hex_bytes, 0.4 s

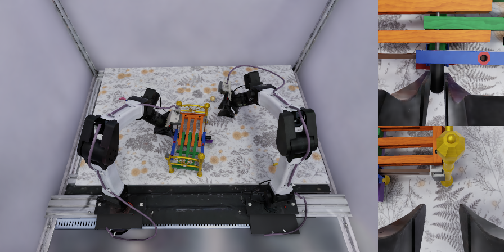R 126 831 571, -85 52 11, 14 1 99, 38. L -97 884 487, 70 71 -9, -13 1 -99, 15. Camera 949, -2 86 51, 100 2 0

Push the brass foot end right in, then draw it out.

7FE8038017F47EF8058B5800800800800800800FFF
